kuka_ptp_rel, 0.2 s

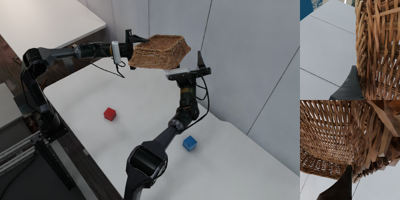R joints 12 102 -85 -43 -47 16, 495 -93 512, 67 66 35, 51 -75 42, 80. L joints -12 93 -73 61 -52 8, 417 58 497, 53 -82 21, -22 -38 -90, 66. Camera -86 -516 1121, 42 47 -78, 74 -67 0

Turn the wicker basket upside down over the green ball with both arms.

R: PTP_REL {A1 0.25, A2 -0.61, A3 0.82, A4 0.10, A5 1.17, A6 0.14}
R: GRIP(77.8)
L: PTP_REL {A1 -0.06, A2 0.15, A3 0.47, A4 -0.78, A5 0.03, A6 1.29}
L: GRIP(28.6)
